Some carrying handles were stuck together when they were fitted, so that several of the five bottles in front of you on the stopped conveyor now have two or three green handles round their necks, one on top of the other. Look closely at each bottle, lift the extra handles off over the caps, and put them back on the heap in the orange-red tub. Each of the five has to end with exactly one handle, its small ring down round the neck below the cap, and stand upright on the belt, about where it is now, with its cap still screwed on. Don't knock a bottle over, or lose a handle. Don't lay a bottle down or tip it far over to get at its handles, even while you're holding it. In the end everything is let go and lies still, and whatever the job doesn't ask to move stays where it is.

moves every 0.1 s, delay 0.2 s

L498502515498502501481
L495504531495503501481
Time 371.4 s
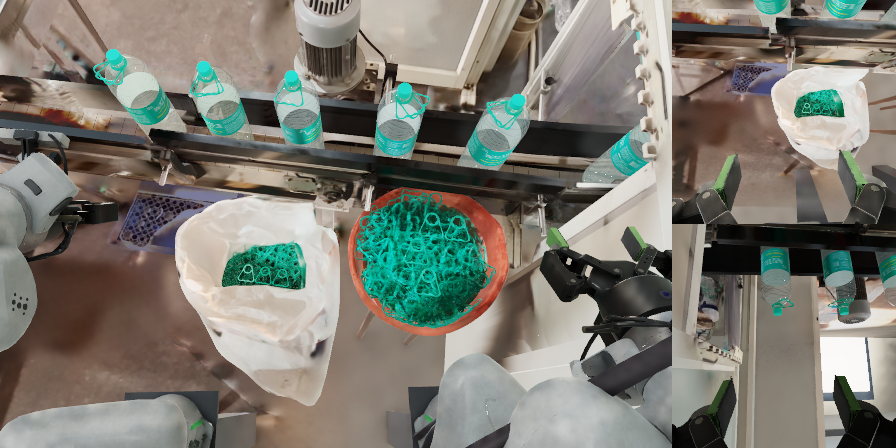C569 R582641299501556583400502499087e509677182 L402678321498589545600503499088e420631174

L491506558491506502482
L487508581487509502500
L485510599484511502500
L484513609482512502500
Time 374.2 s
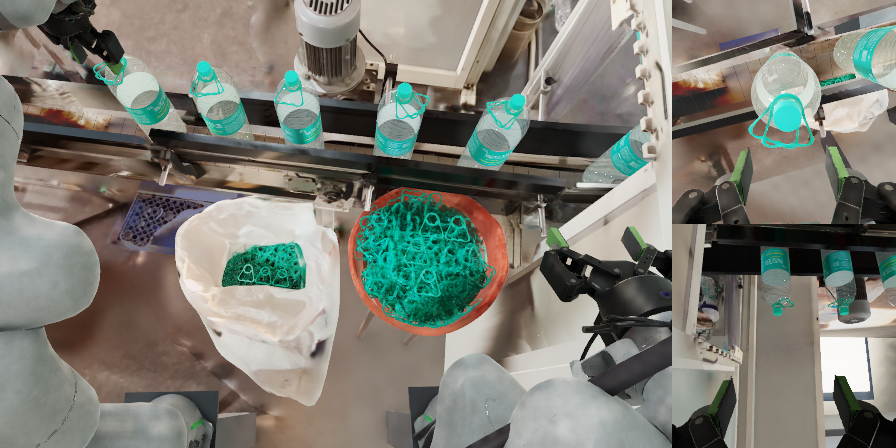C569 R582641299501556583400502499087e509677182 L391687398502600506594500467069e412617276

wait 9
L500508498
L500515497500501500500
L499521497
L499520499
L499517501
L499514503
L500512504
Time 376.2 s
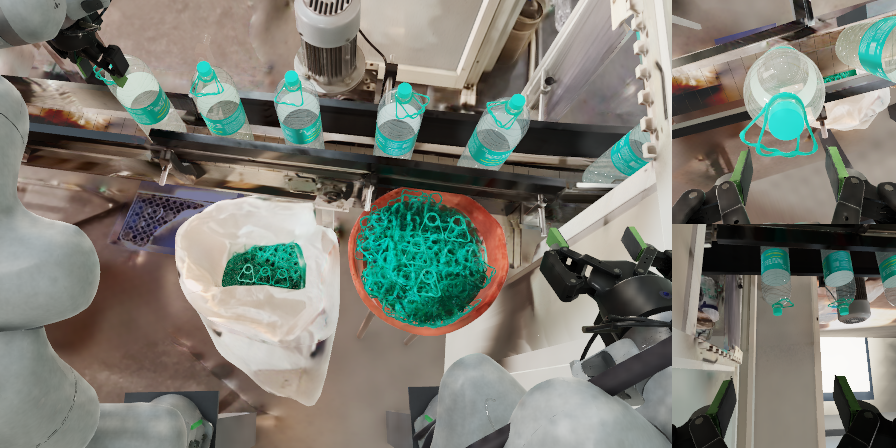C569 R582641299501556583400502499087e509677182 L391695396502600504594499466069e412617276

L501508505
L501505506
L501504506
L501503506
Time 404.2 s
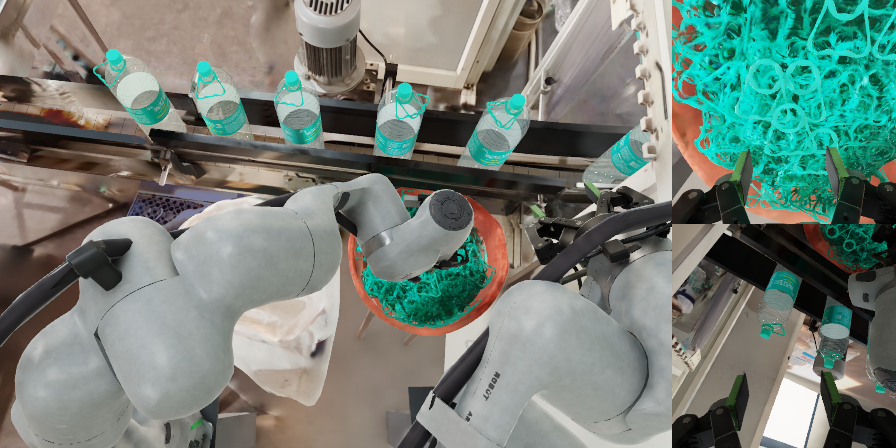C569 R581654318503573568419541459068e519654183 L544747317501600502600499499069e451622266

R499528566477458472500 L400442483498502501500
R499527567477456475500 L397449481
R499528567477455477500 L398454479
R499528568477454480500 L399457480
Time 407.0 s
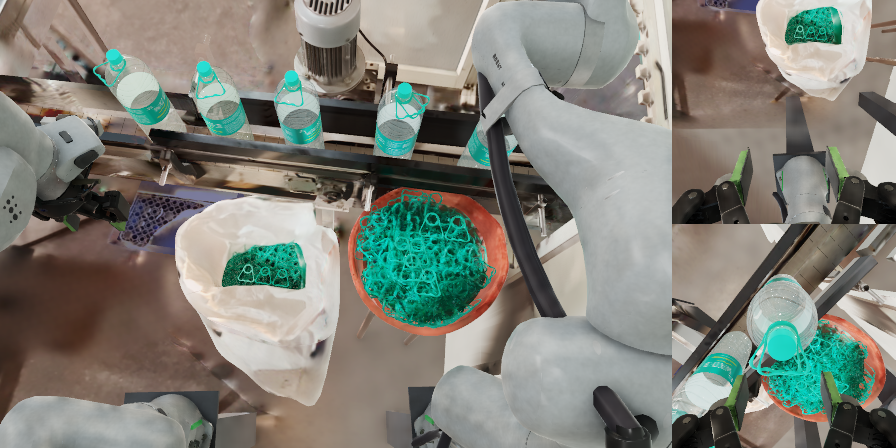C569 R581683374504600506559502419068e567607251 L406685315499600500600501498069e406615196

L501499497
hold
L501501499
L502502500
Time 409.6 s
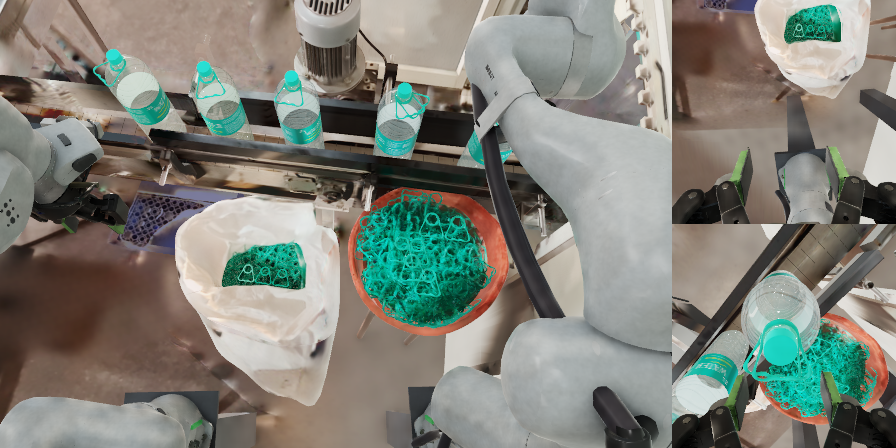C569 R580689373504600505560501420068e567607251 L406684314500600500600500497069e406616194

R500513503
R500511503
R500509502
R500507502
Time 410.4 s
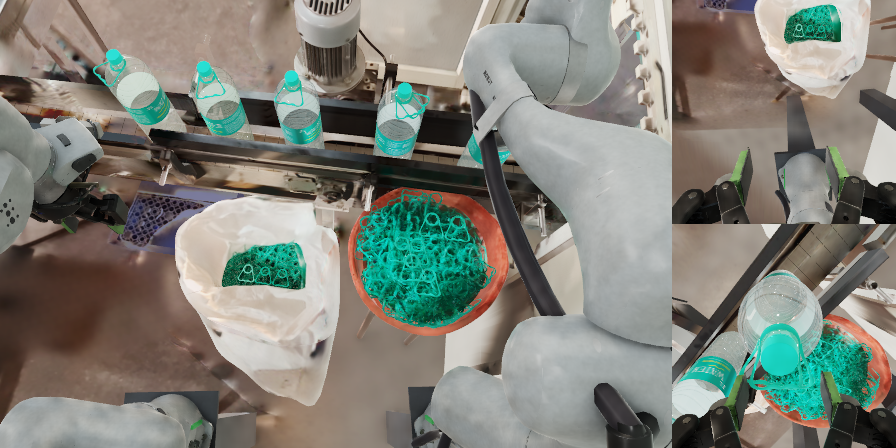C569 R580692373504600505560502420068e567607251 L406684314500600500600500497069e406616194

R499503501
hold
hold
hold
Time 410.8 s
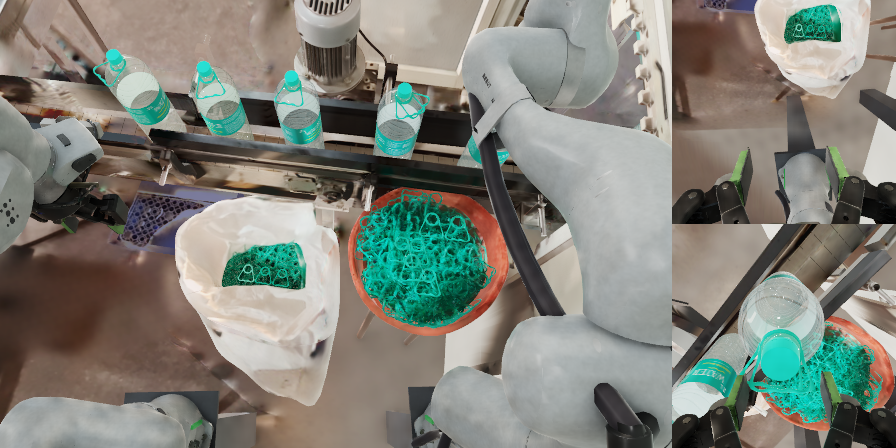C569 R580693373504600506559502419068e567607251 L406684314500600500600500497069e406616194

hold
hold
hold
hold
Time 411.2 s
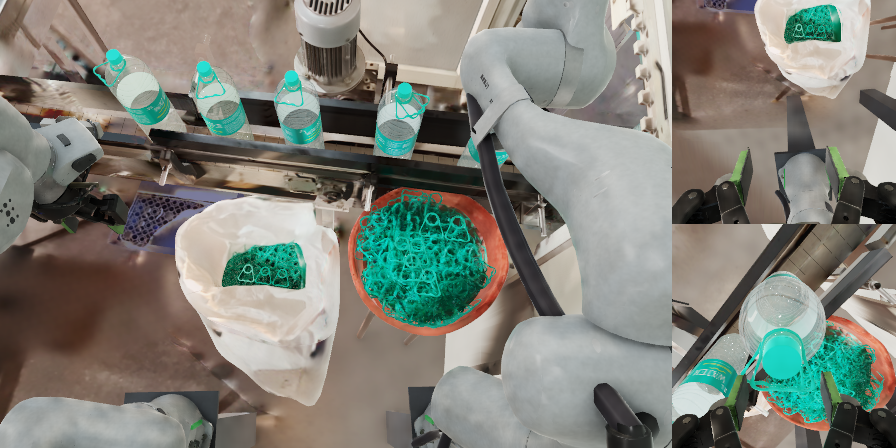C569 R580693373505600506559502419068e567607251 L406684314500600500600500497069e406616194

R501500500500501500474
R501500500500501500474
R501500500500501500475
R501500500500500500486
R501500500500500500486
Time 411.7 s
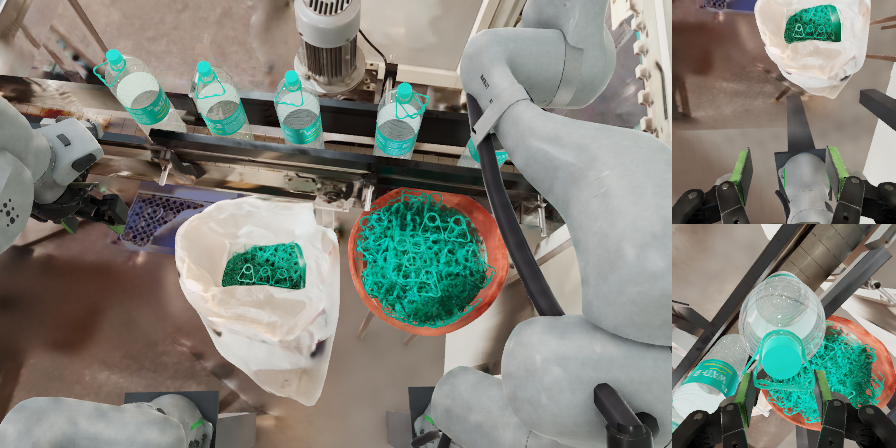C569 R580693373505600506558502419056e567607251 L406684314500600500600500497069e406616194

R501500500500500500486
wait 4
R502496500
R502492501
R502486500
R501481500
R500474498
R500468498
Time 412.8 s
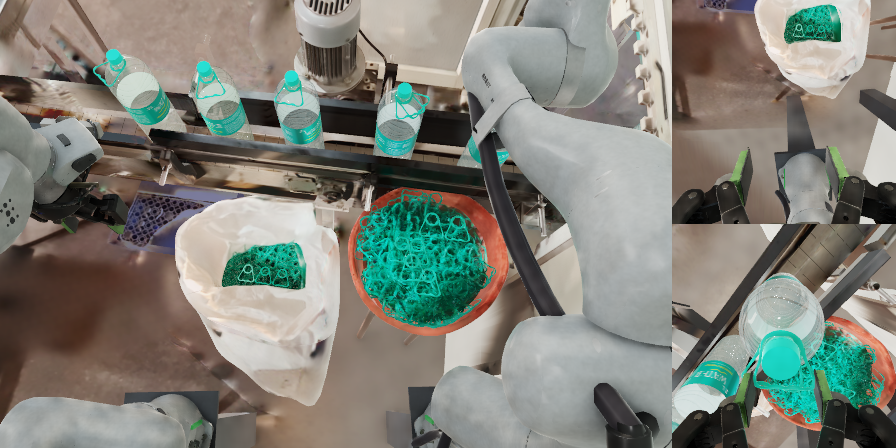C569 R580692374505600506558502419056e567607251 L406684314500600500600500497069e406616194

R500464497
R500461497
R500468496
R500476496
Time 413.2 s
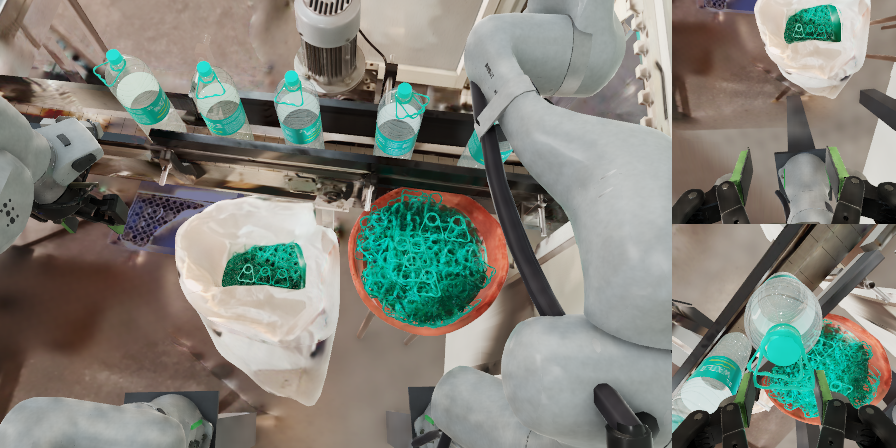C569 R580686374505600505558502419056e567607251 L406684314500600500600500497069e406616194

R500485494
R499491492
R499492491
R499492491
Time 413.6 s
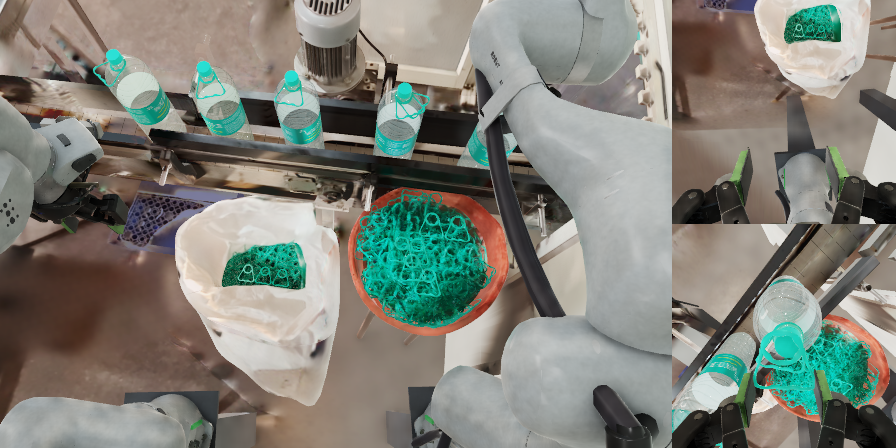C569 R580682375505600507558503418056e567607251 L406684314500600500600500497069e406616194

R499492492
R499494494
R499496496
R499499498
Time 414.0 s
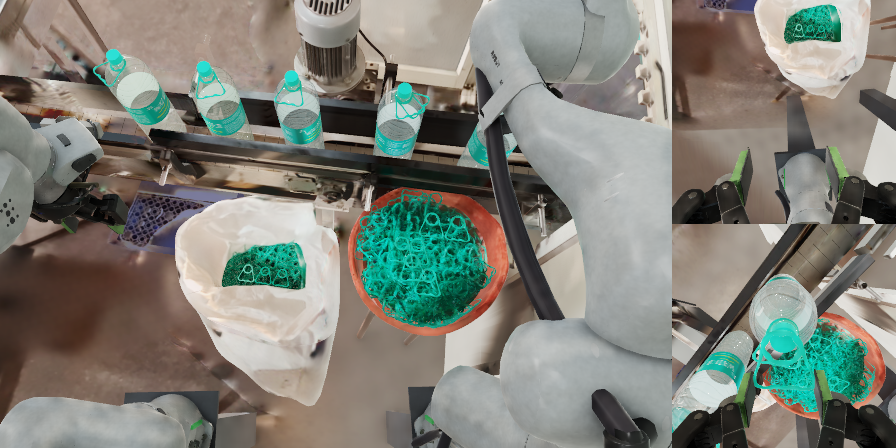C569 R580680373506600506558502418056e567607250 L406684314500600500600500497069e406616194

R499501500
R498503500
R498503500
R498503500
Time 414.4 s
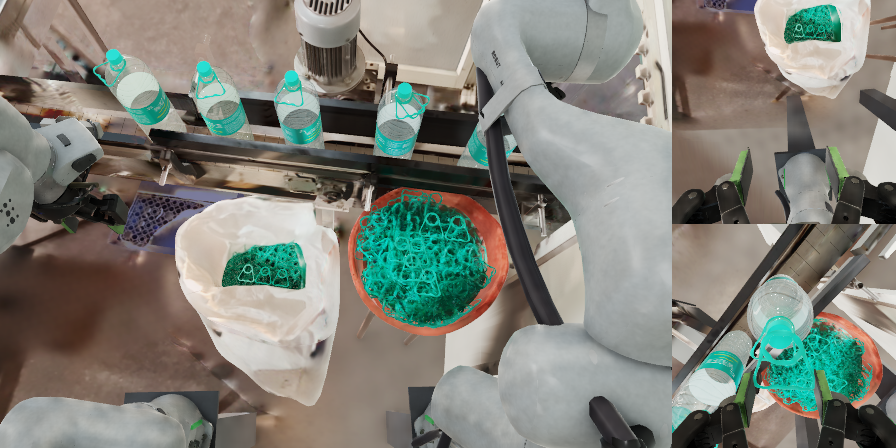C569 R581679373506600506558502418056e566607249 L406684314500600500600500497069e406616194

R498503500
R498502501
R499501501
hold
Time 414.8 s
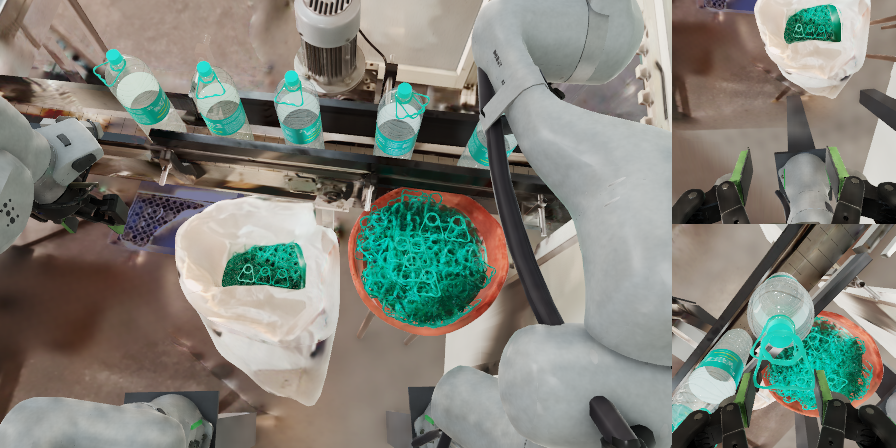C569 R580680373505600506558502419056e566607249 L406684314500600500600500497069e406616195

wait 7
R494501487500497500490
R489501473499495500490
R483509450499491500490
R480516430499489499490
R482530421499487498490
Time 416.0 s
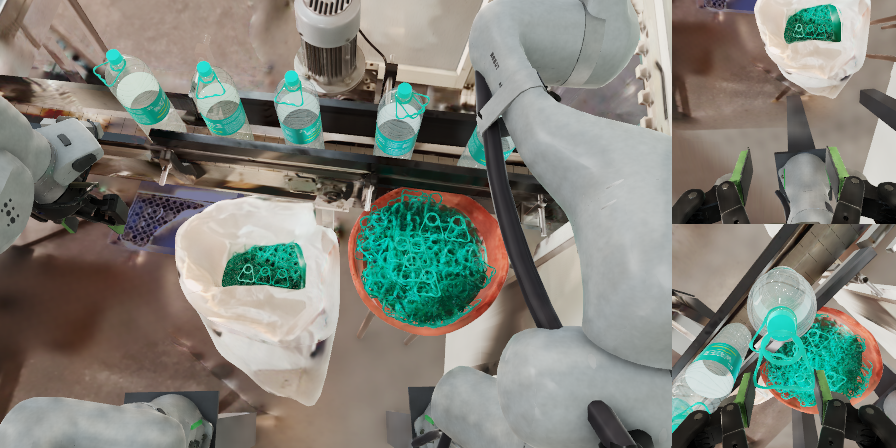C569 R578681370503600505561502421056e565606247 L406684315500600500600500497069e407616195

R484542420500486497490
R490556427501486497490
R493565435501486498490
R499573445501486499490
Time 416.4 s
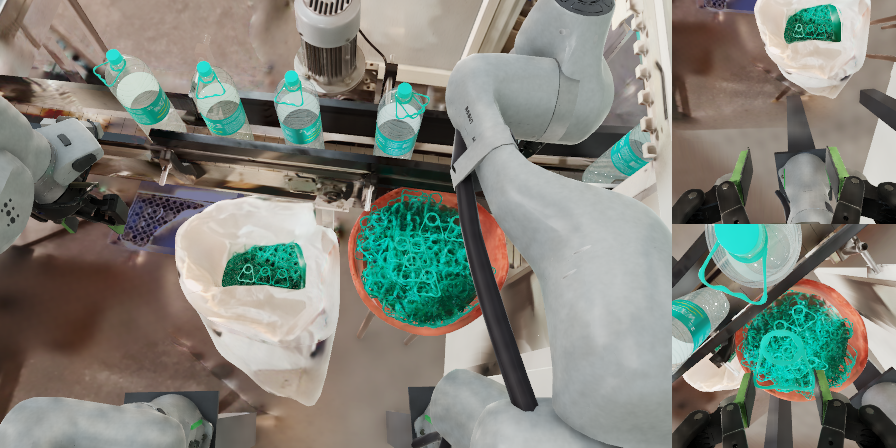C569 R569692349501600502574500432056e557607231 L406684315500600500600500497069e407616195

R502576452500486499490
R504579461500486499490
R505579468500486500490
R505580476499485500490
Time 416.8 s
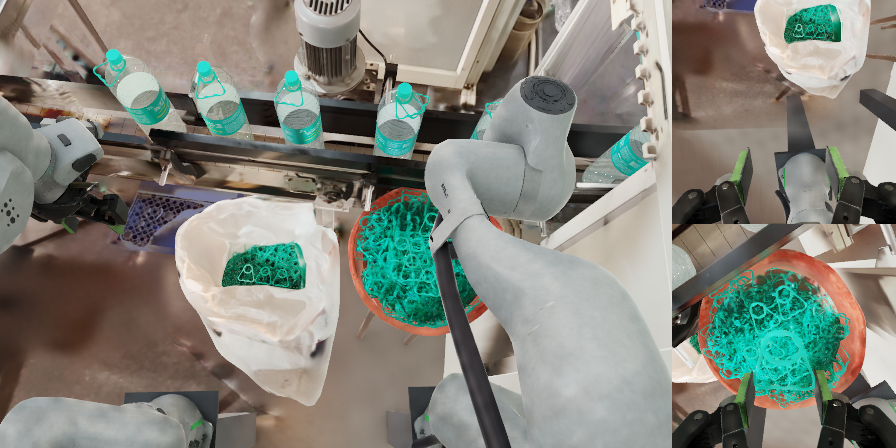C569 R568716334501600501583500444056e555608222 L406684315500600500600500497069e407616195

R504583482498485501490
R501580490497486502490
R499576494497487502490
R498563499497489502490
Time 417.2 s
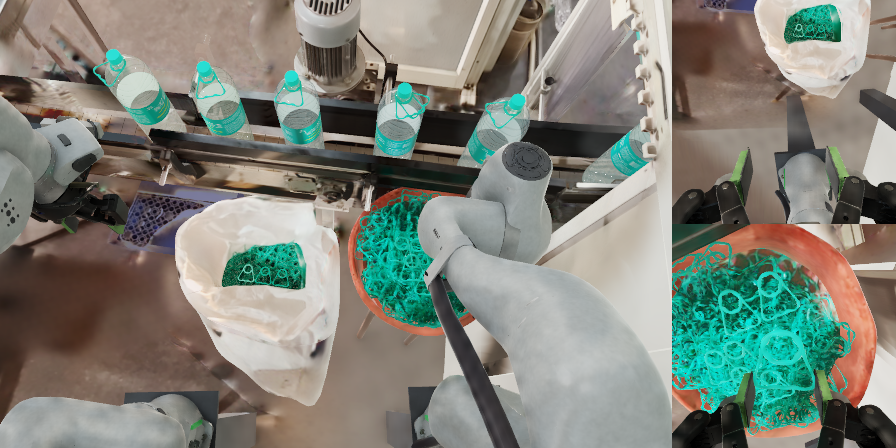C569 R571739327502600503590500457056e558607229 L406684315500600500600500497069e406616195

R498552501497490501490
R499536503497492500490
R501525503498494500490
R503513505499496499490
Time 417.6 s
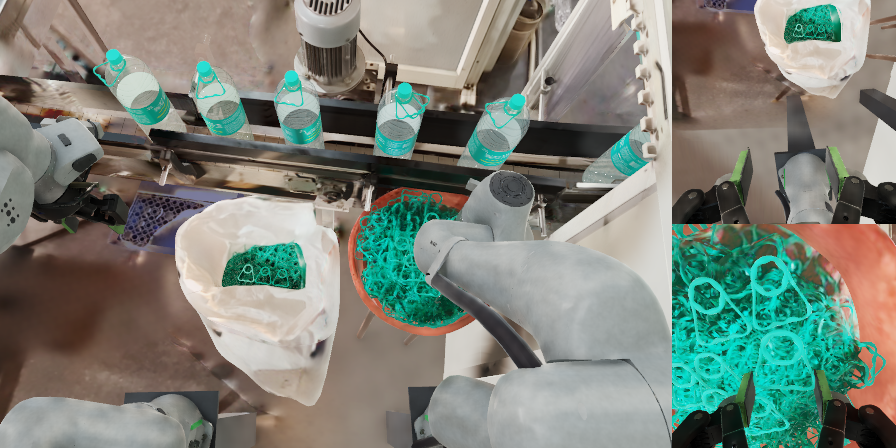C569 R569756325500600501594501465056e563606244 L406684315500600500600500497069e406616195

R503505506500497499490
R503502506
R503501506
R503501505
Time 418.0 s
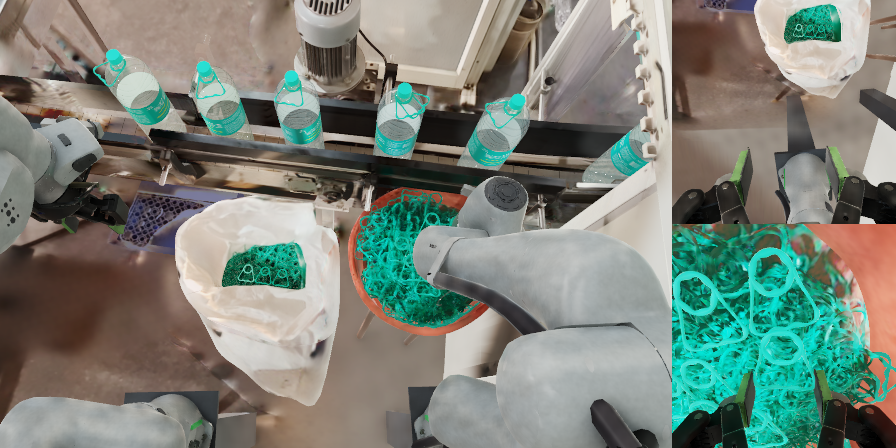C569 R569759325499600500594501467056e566607249 L406684315500600500600500497069e406616195

R503501505
R502501504
R500502503
R499502502
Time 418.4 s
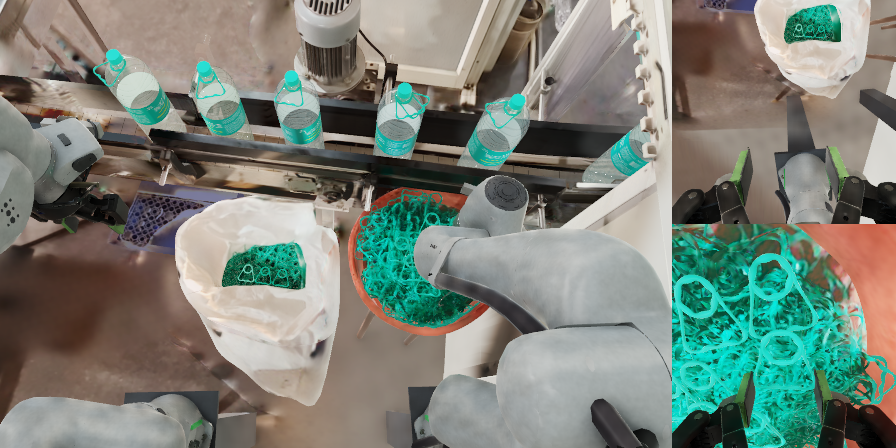C569 R570759325500600501595500468056e566607249 L406684315500600500600500497069e406616195

R498502501
hold
hold
hold
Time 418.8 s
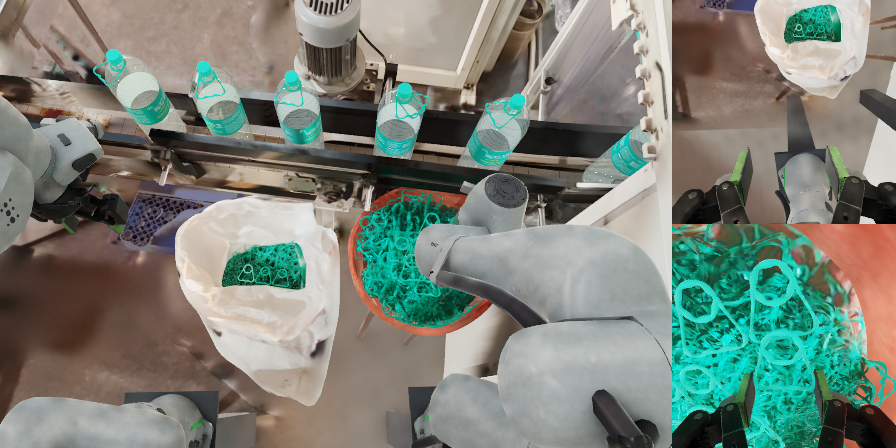C569 R570759326500600500595500469056e566607251 L406684315500600500600500497069e406616195

hold
hold
R500497499500500500514
R500494499500500500512
R499481500500497500512
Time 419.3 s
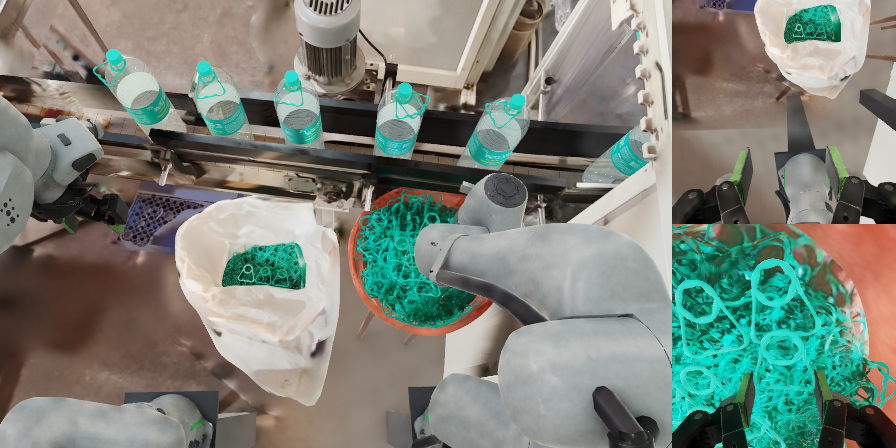C569 R570759326500600500595500469056e566607251 L406684315500600500600500497069e406616195

R497468500500495499505
R492446501501491499500
R487428502502488499500
R477412505503486499500
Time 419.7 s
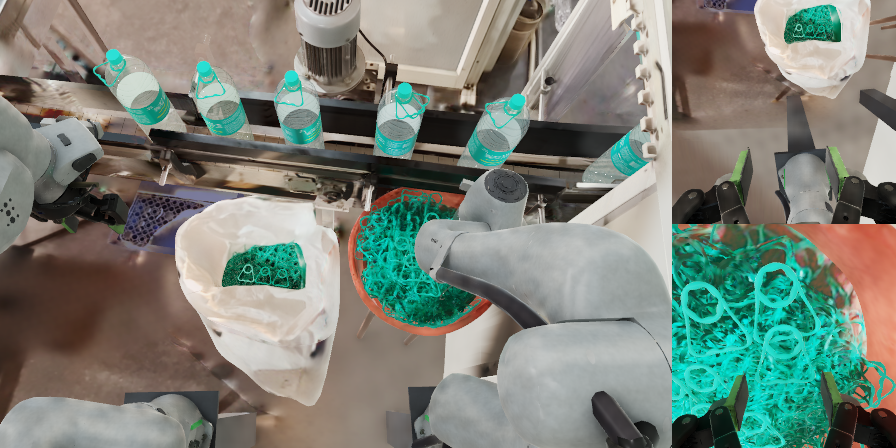C569 R570757327500600499596499471068e565607248 L406684315500600500600500497069e406616195

R469404507504484500500
R462404512504483501500
R457408516504482502500
R456415524503482503500
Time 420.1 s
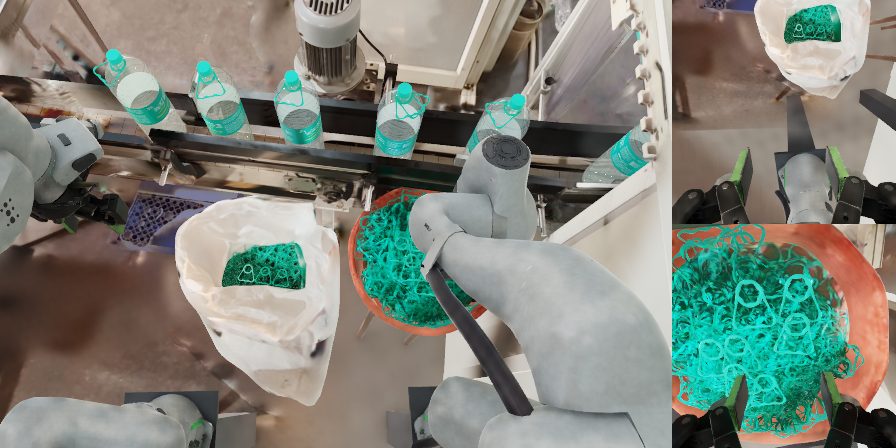C569 R564731332504600500599496485068e559606231 L406684315500600500600500497069e406616195

R456421532502482503500
R458429543500482503500
R461434552499481502500
R462445563498481501500
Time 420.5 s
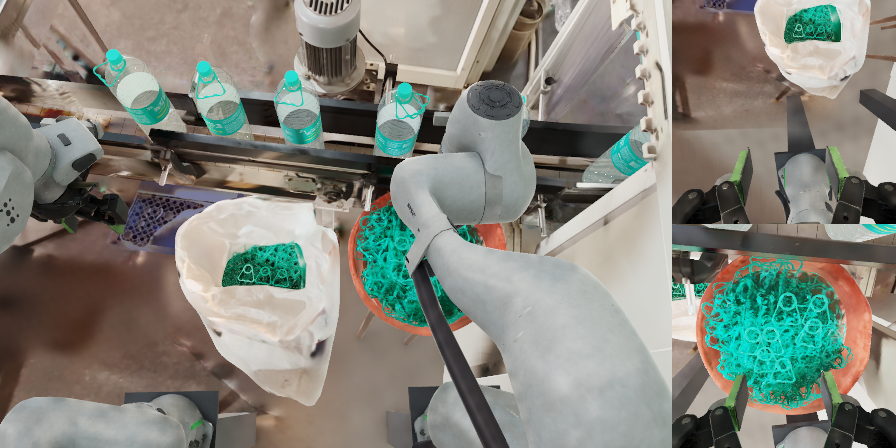C569 R555709340505600505600495499068e557607223 L406684315500600500600500497069e406616195

R463455573498480501500
R466468573497482501500
R470477571496483502500
R475485557496486502500
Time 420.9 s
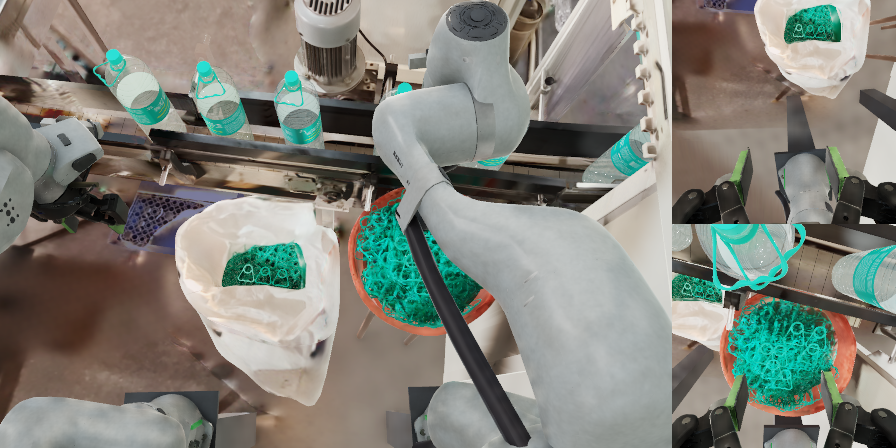C569 R545689360506599509598492517068e560606236 L406684315500600500600500497069e406616195

R479489545496488502500
R485492526497491501500
R488494512497494501500
R490494502498495501500
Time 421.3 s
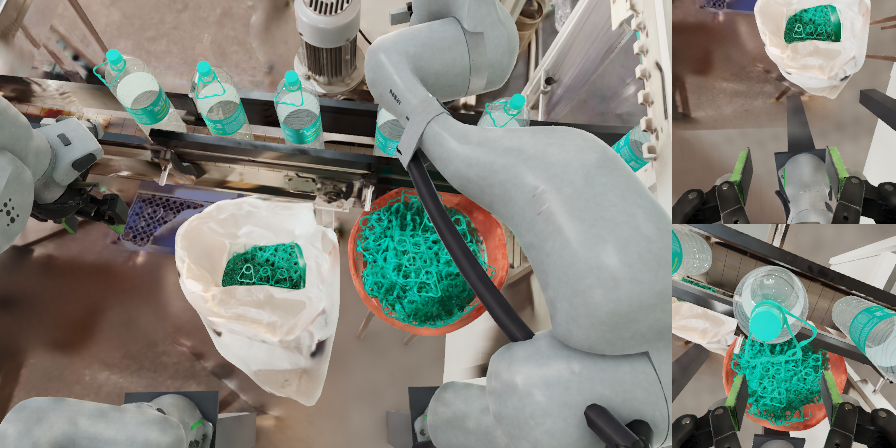C569 R541686376505600508596493526068e564607253 L406684315500600500600500497069e406616195

R491494497498495500500
R491495496499495500500
R492496496499496500500
R493497497499497500500
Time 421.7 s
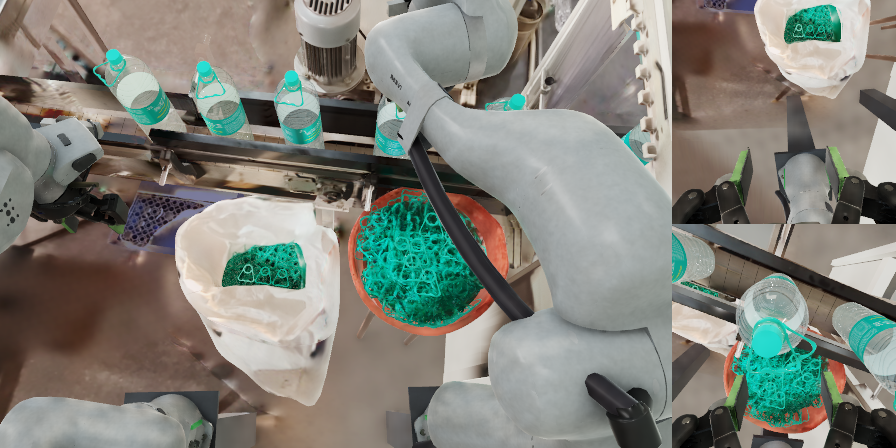C569 R540685378504600507596494527068e564608256 L406684315500600500600500497069e406616195

R497498498
hold
hold
hold
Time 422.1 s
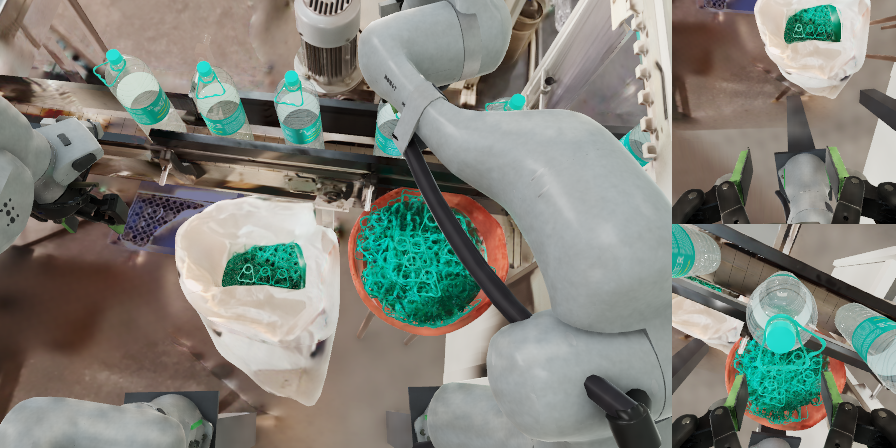C569 R538684377504600506595494530068e564608256 L406684315500600500600500497069e406616195

hold
hold
hold
hold
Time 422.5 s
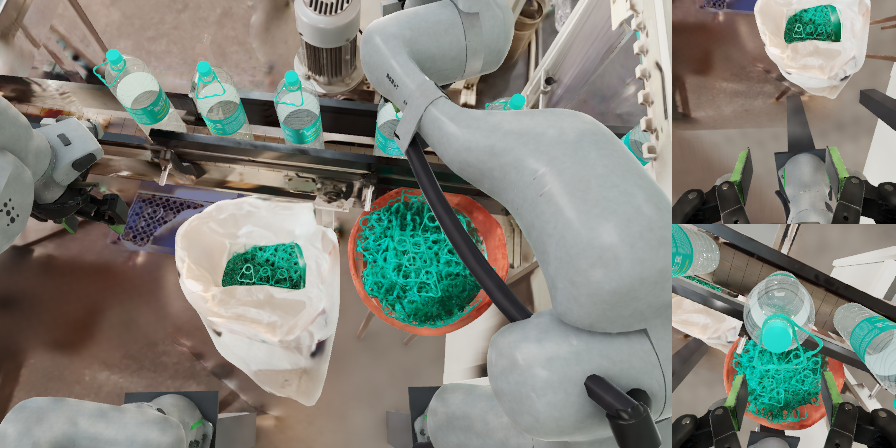C569 R539684377504600506595494530068e564608257 L406684315500600500600500497069e406616195

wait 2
R499508500
R498515500
R498519500500499500500
R498517500
R499515501
R500513501
R501512502
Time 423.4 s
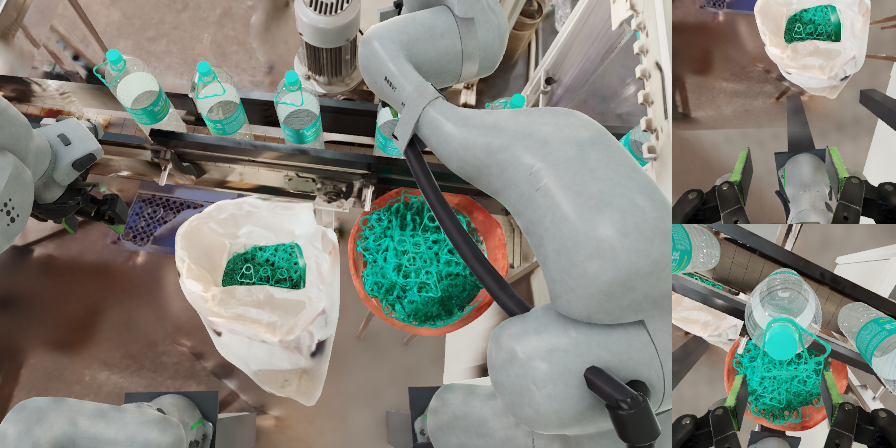C569 R538689377504600504595495531068e564608258 L406684315500600500600500497069e406616195

R501512502
R502512502
R502513502
R502511502
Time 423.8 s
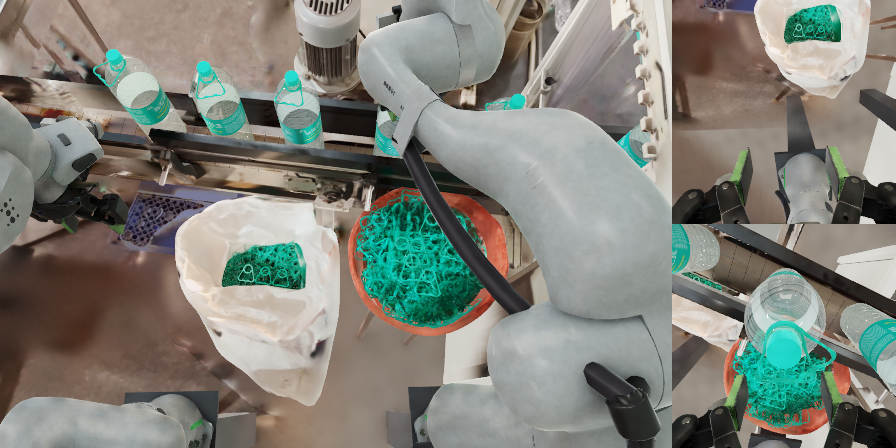C569 R538692377504600504595495531068e564609259 L406684315500600500600500497069e406616195

R502508502
R502505502
R502503502
R502503502
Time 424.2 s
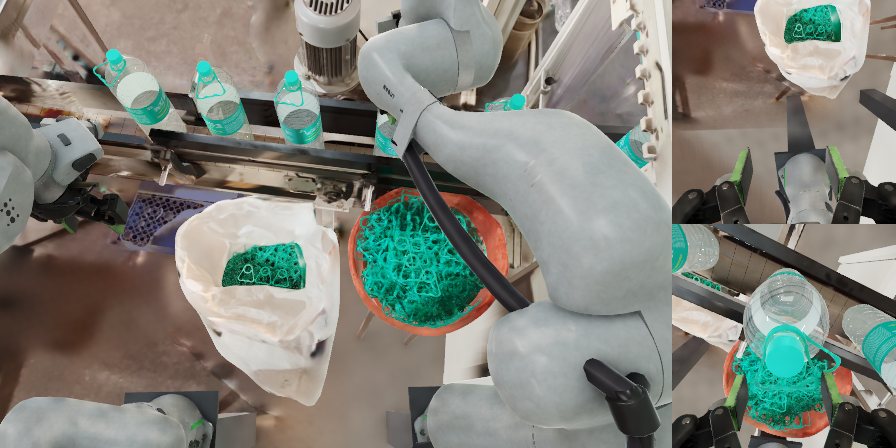C569 R538694377503600504595496531068e564609259 L406684315500600500600500497069e406616195

R502502500
R502501499
R502500498
R501498498
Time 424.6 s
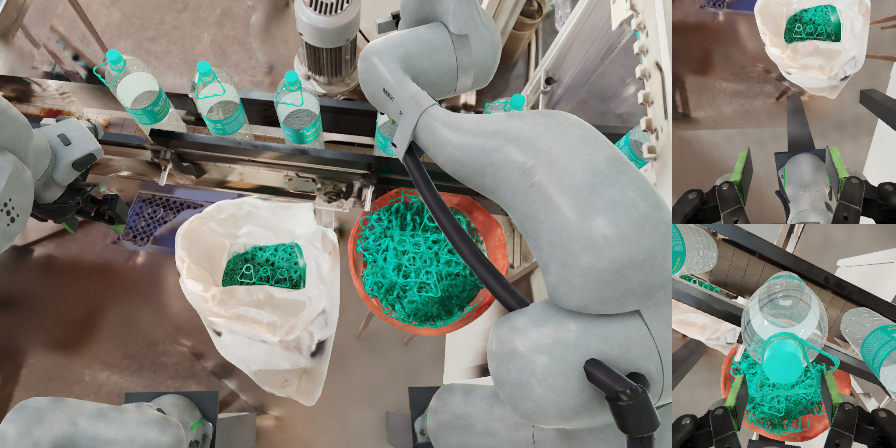C569 R538695378504600505595495531068e565609259 L406684315500600500600500497069e406616195

R501498498
R501497498
R501497498
R501498498
R501499498
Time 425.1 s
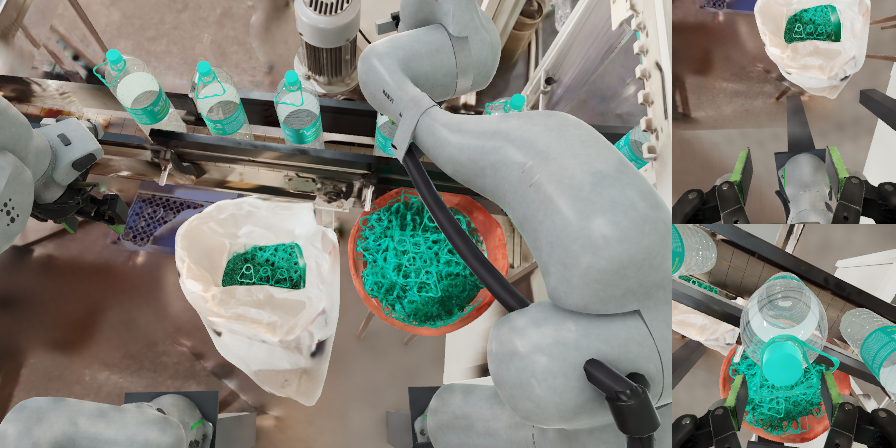C569 R538695378504600506595494531068e564609259 L406684315500600500600500497069e406616195

R501500498
hold
hold
hold
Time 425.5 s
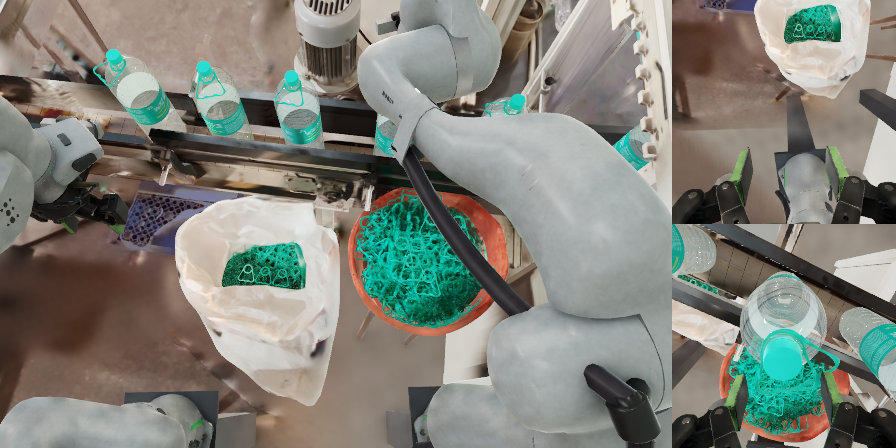C569 R538694377504600506595494531068e564609258 L406684315500600500600500497069e406616195

hold
hold
R500500501500500500474
R500500501500500500474
R500500501500500500475
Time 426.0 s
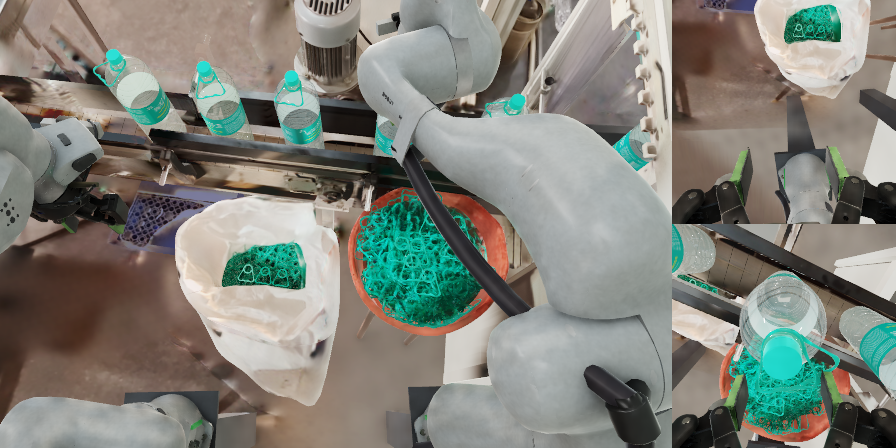C569 R538694377504600506595494531067e564608258 L406684315500600500600500497069e406616195

R500500501500500500486
R500500501500500500486
R500500501500500500486
hold
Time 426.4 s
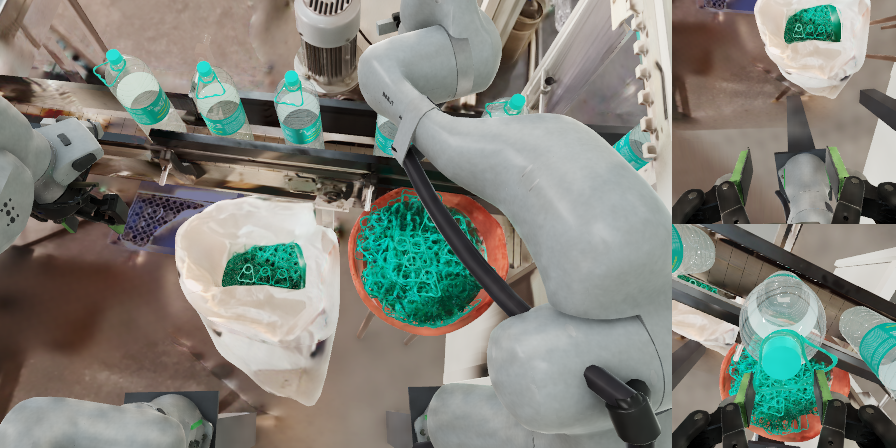C569 R538694377504600506595494531056e564608258 L406684315500600500600500497069e406616195

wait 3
R499496501
R498493502
R498487501
R498482501
R499476499
R498471498
R498467498
R497466497
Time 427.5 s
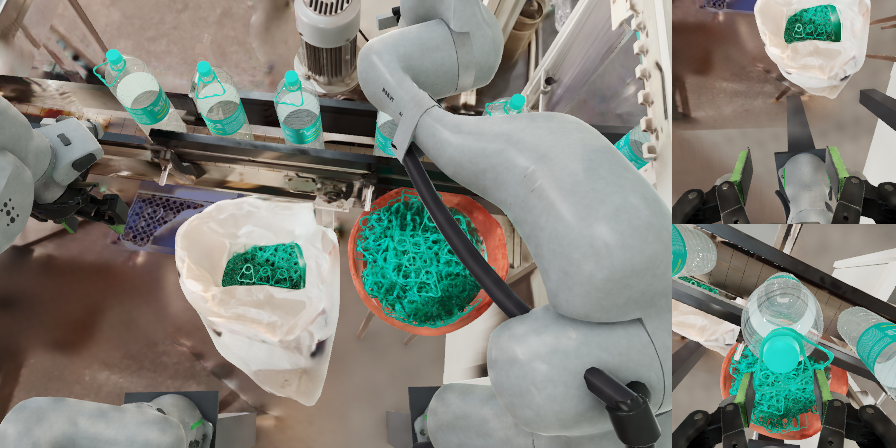C569 R538690377505600507595493531056e564608257 L406684315500600500600500497069e406616195

R498474498
R498484497
R498493496
R498497496
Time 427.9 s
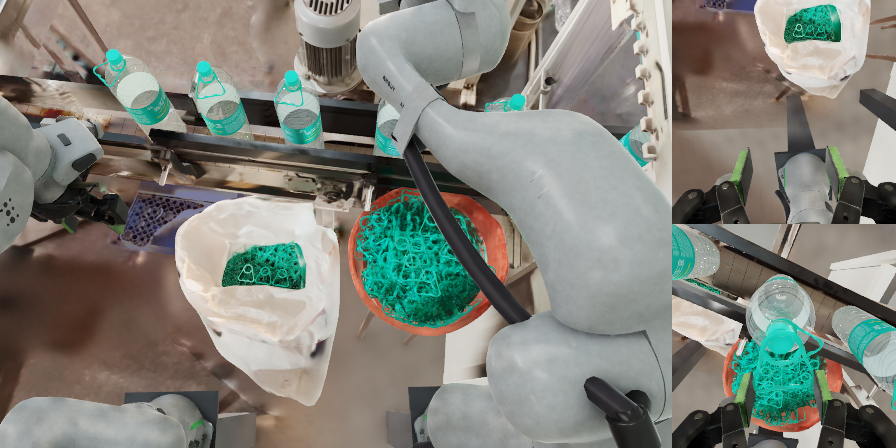C569 R538683378505600508595492530056e564608256 L406684315500600500600500497069e406616195

R498498496
R498498496
R498498497
R498498499
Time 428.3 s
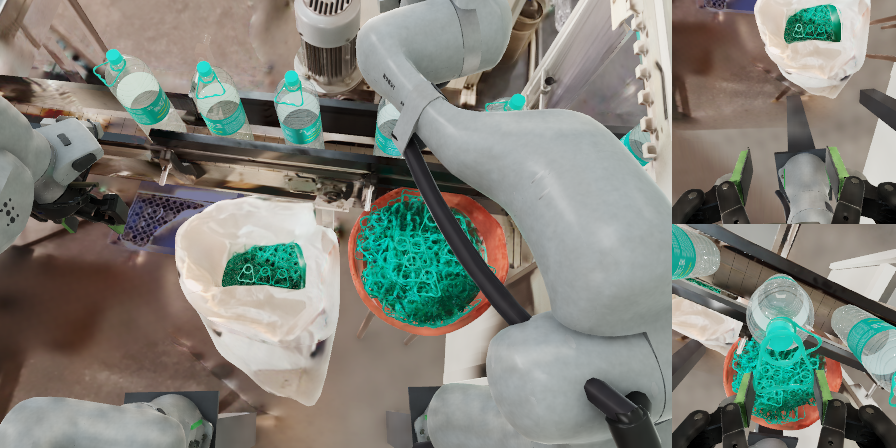C569 R538682377506600507595492530056e564608256 L406684315500600500600500497069e406616195

R497499500
R497500500
R497501500
R498501500
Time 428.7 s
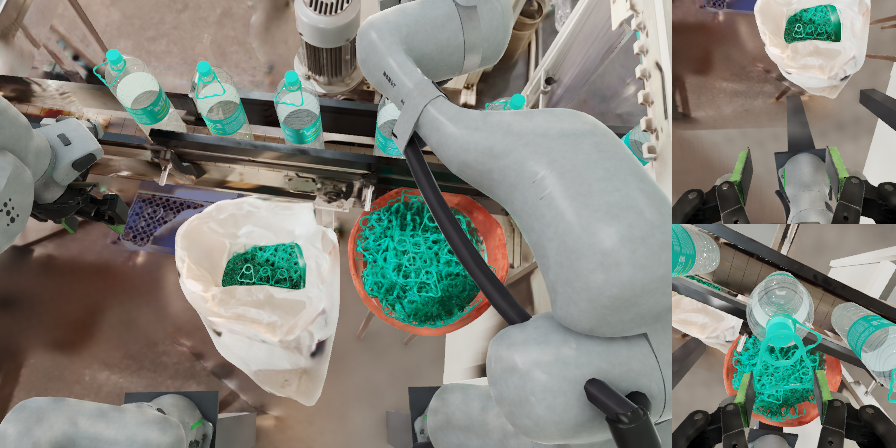C569 R538681377506600507595493530056e564608256 L406684315500600500600500497069e406616195

hold
hold
hold
hold
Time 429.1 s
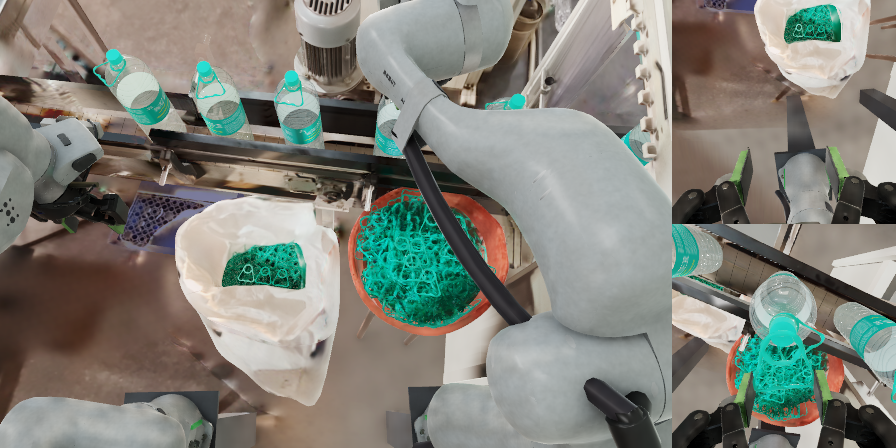C569 R538681376505600506595494530056e564608256 L406684315500600500600500497069e406616195

R505503487
R510504473
R519514451499500500490
R529521432
R534535425501501499490
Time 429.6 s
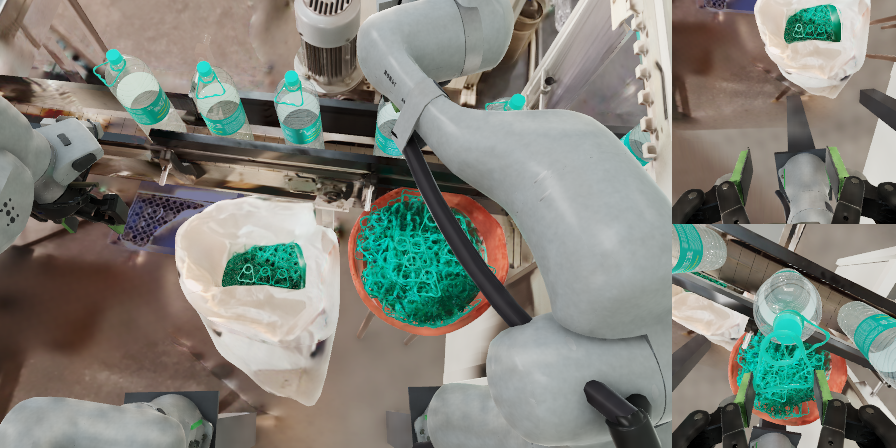C569 R537683373502600504595497531056e563607252 L406684315500600500600500497069e406616195

R536547425503501499490
R535559432503501499490
R533567438503501499490
R530572445503501499490
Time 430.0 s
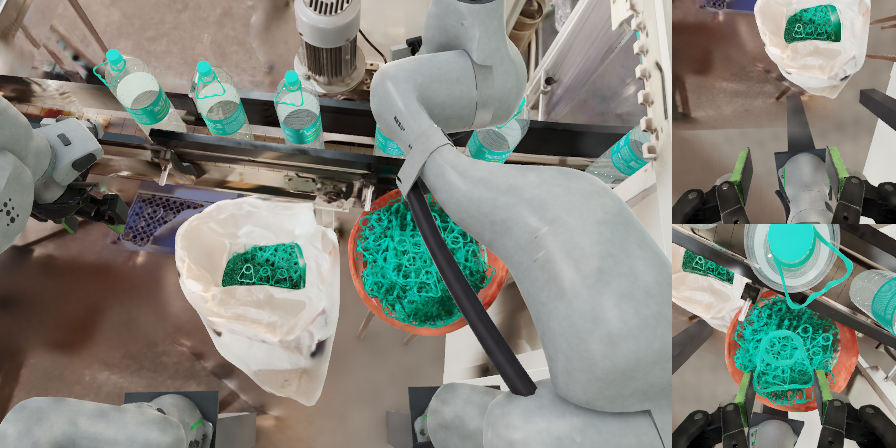C569 R543692356501600501595499532056e561606239 L406684315500600500600500497069e406616195

R527574450
R524575455502501500490
R522575458
R519576463
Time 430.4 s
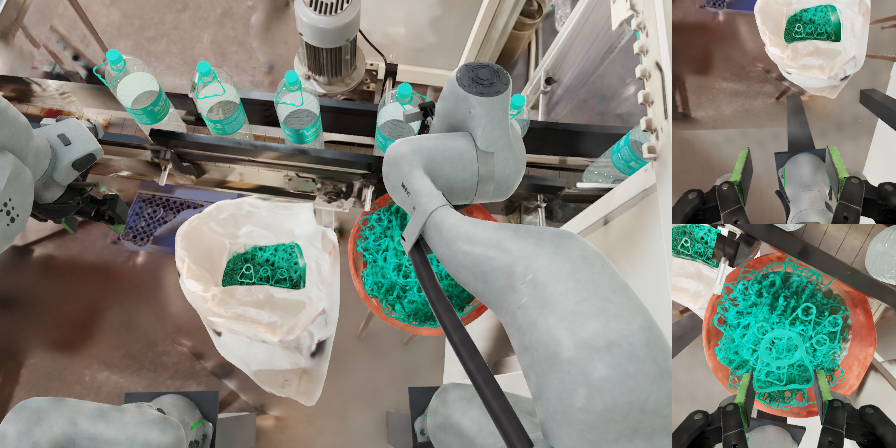C569 R552717339501600499595499531056e559606230 L406684315500600500600500497069e406616195

R516578468502500501490
R511575476
R506573482
R503561489499499502490
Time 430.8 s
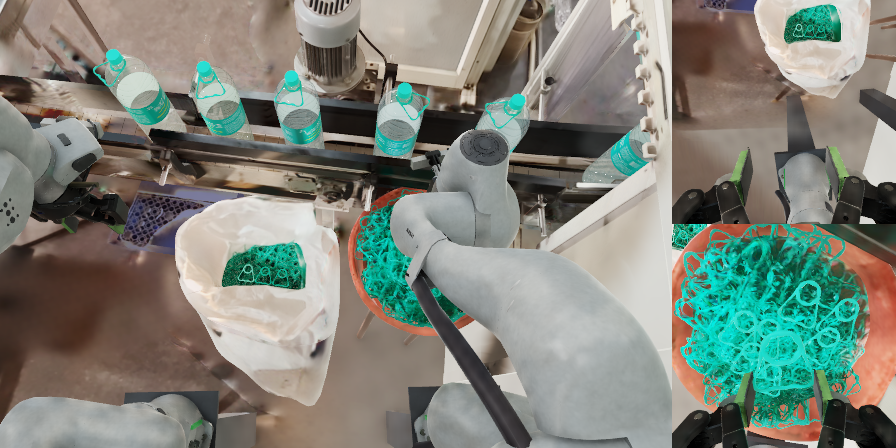C569 R557737330502600501595498530056e560606232 L406684315500600500600500497069e406616195

R502552494
R503537498
R504526499
R504514500
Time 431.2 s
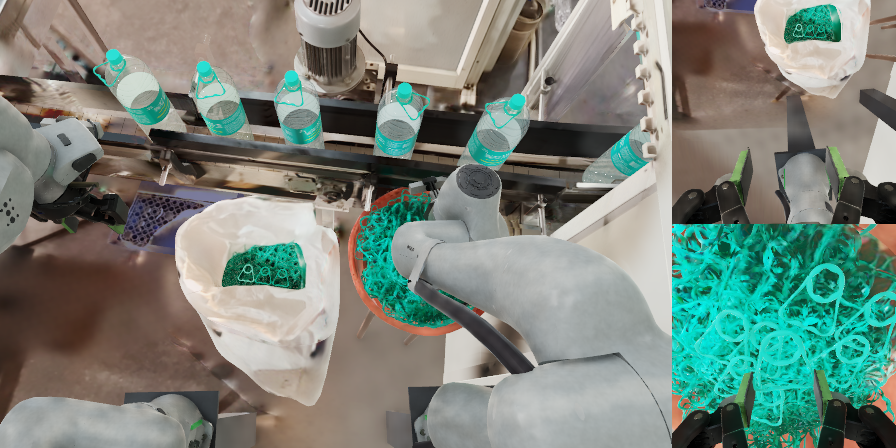C569 R557756326499600499595502530056e563606245 L406684315500600500600500497069e406616195

R503506501
R503502502
R503501502
R503501501
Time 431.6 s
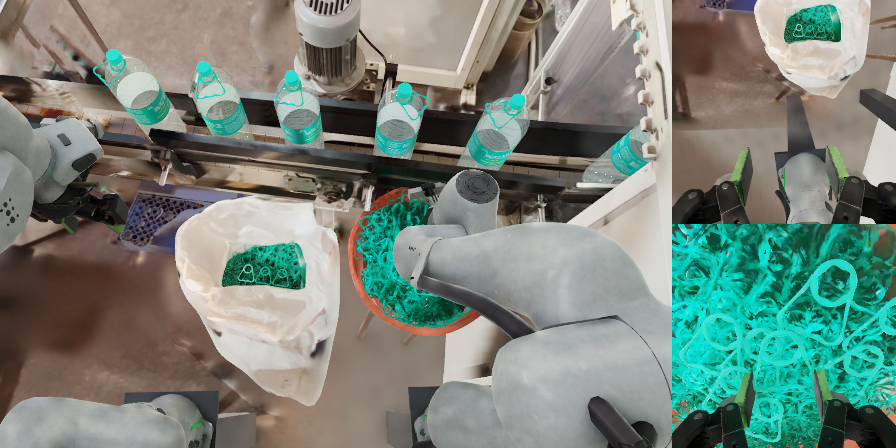C569 R557759326498600498595502531056e565607251 L406684315500600500600500497069e406616195

R502501500
R502502499
R501502498
R501502497
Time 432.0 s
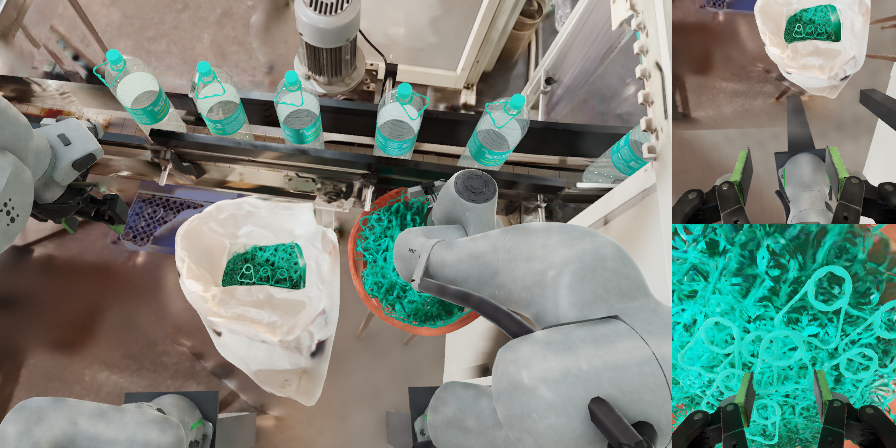C569 R558759327500600500595500531056e565607251 L406684315500600500600500497069e406616195

R501502497
R500501498
hold
hold
